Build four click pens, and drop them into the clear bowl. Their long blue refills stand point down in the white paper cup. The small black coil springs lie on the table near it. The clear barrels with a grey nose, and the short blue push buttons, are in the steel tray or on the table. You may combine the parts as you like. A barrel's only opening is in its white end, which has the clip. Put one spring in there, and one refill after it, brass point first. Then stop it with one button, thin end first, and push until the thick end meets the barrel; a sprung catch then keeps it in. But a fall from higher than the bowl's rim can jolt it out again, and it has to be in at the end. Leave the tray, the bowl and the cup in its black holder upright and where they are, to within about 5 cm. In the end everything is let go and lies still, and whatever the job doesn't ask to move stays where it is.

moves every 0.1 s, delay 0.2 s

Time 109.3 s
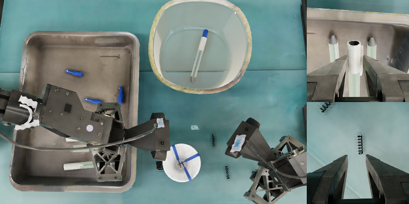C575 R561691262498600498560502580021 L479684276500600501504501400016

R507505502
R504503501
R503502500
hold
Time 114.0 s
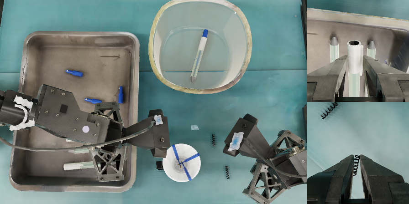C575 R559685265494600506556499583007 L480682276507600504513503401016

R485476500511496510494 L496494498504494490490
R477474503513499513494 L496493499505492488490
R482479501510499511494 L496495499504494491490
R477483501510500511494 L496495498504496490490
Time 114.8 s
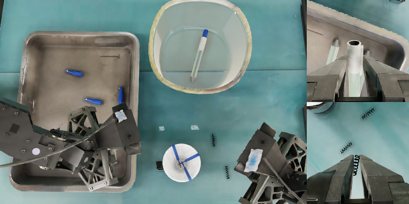C575 R545669267468589531557492582007 L479674275534593516534504406016

R471488501509502511494 L496493499506500488490
R469487501509502512494 L496493498507502488490
R465486502510503515494 L496492499508501487490
R471488502509502513494 L496494499508502489490
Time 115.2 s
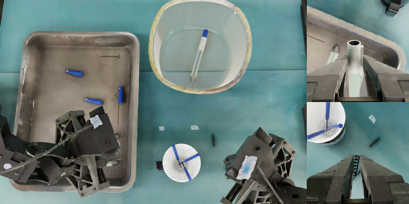C575 R533664269456579543564494577007 L479669274550583524539503408016

R470487501509502513494 L497494499508502489490
R465484502509503515494 L497492500509501487490
R471487500508502513494 L497495500509501489490
R469486502508502513494 L496495499509502489490
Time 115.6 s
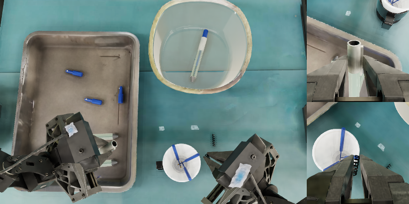C575 R522659270446566552568498573006 L479664273563572530540502408016

R465484504508503516494 L496492500508500486490
R471486505507503513494 L496494501507500489490
R469485506507503514494 L497494500507500488490
R465483505508504517494 L497492500506498486490
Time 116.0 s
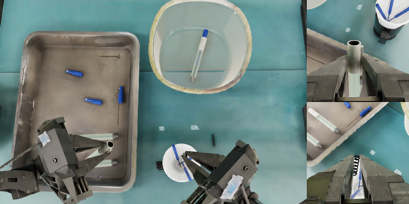C575 R511655271438553558571505571006 L478660272573559534542500409016

R471485505507503514494 L497495500505499488490
R470485505507502515494 L497495499505498488490
R466482505507502517494 L497495500504497486490
R473485504506502514494 L497499500504498489490
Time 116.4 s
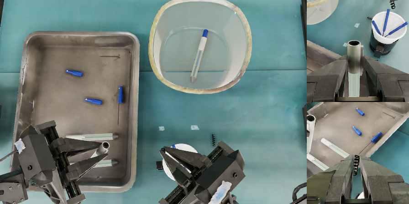C575 R501651272432537564572513568006 L478655272581544538546492411016

R472484505506502515494 L496508499505499493490
R469482504506502517494 L495515499504499495490
R473484504505501515494 L495515498504500497490
R477485504504501513494 L496512499505501500490
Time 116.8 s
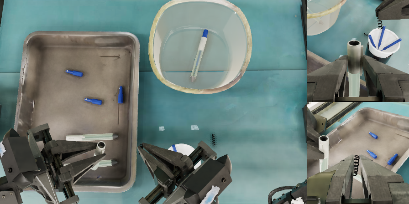C575 R491647273429522567571522567006 L477655271585535540547486413016

R479486503504500512494 L497510501505501501490
R481487502504500512494 L498509502505501501490
R484488502503500510494 L498509502505501502490
R487489502503501508494 L498509502504500502490
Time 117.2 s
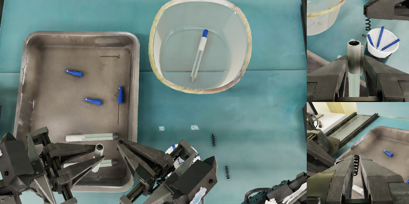C575 R483643274427508568567531567006 L477656270585533540547486413016

R490494500502500506494 L498507501503500501490
R493497500502500505494 L499504500
R494499499501500504494 L499502500
R494500499502500503494
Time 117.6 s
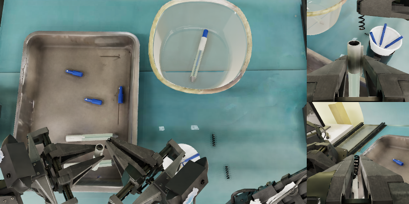C575 R480643275427504569565534568006 L476657271585533541547489412016

R494500498502500503494
R496499499501500503494
R498496500
R499494500
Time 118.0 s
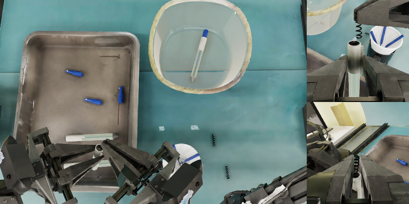C575 R478645274427502569565535568006 L476658271585533541547489412016

R499493500
R500494500
R500496501
R500497501
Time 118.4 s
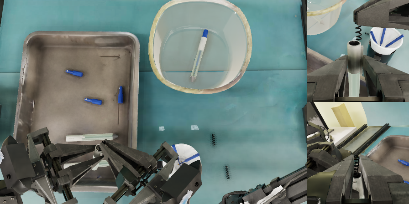C575 R478644274427501569564536568006 L476658271585533541547489412016

R500497501
R500498500
hold
R500498500
R500498500
R500498500
hold
R499500501
R498502501
R498503501
R499504500
R499505499
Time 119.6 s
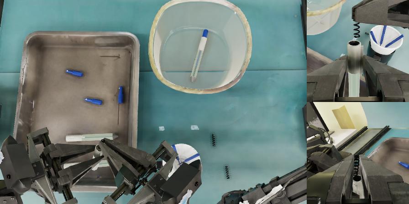C575 R477644275427500569564536568006 L476658271585533541547489412016

R498507498
R498509498
R498510498
R498511498
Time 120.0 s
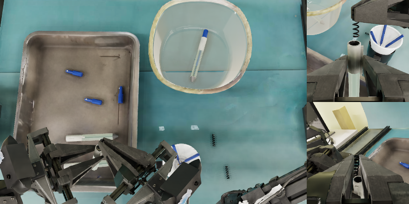C575 R477644274427500569564537568006 L476658271585533541547489412016

R498511498
R498510498
R499509498
R499508498
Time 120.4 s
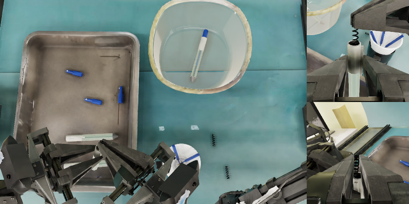C575 R477645274427500569564537568006 L476658271585533541547489412016

R500507498
R500507498
R500507498
R500507498
R500506499
R500505499
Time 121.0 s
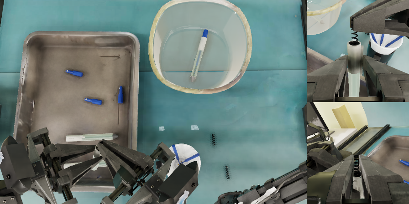C575 R476646274428500569564536568006 L476658271585533541546489412016

R500503499
hold
hold
hold
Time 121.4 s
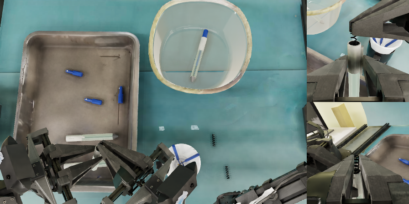C575 R476647274427500569564536568007 L476658270585533541546489412016

hold
R500500500500500500517
R500500499500500500517
R500500500500500500512
R500500500
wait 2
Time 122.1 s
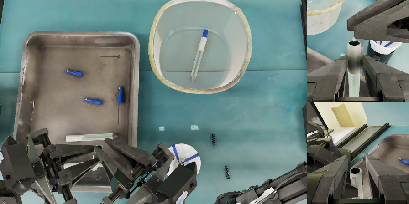C575 R476647274427500569564536568021 L476658270585533541546489412016

hold
R507497496
R513495492500500498500
R525497487495501493500
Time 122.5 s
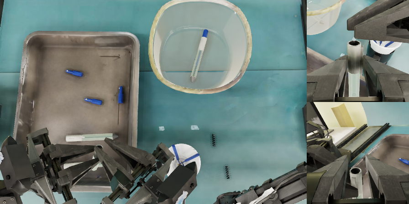C575 R477648274428500569565535567021 L476658270585533541546489412016

R534495483490501489500
R534499485486502486500
R531504489485502484500
R529507494484503484500
